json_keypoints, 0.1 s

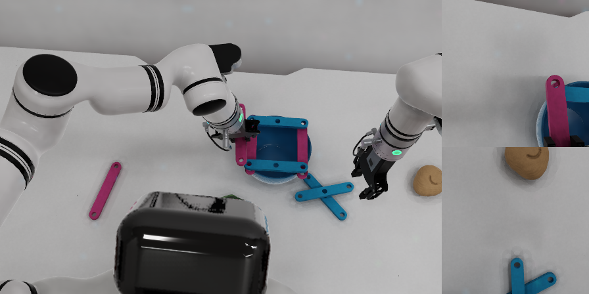R 363 -252 138, -3 8 -100, -95 -30 0, 38. L 438 -22 140, 29 -16 -94, 9 -98 19, 21. Camera -74 -33 1055, 47 4 -88, 9 -100 0
{"right": {"points": [366.1, -262.4, 257.6, 390.4, -243.7, 138.0, 335.1, -260.9, 138.1]}, "left": {"points": [403.6, -3.1, 253.6, 440.0, -42.5, 144.3, 436.3, -2.4, 136.3]}}

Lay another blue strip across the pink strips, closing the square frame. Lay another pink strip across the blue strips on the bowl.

{"right": {"points": [366.3, -262.2, 257.5, 390.5, -243.6, 137.9, 335.2, -260.8, 138.1]}, "left": {"points": [405.3, -12.5, 248.5, 439.8, -47.4, 138.1, 438.2, -20.5, 132.6]}}
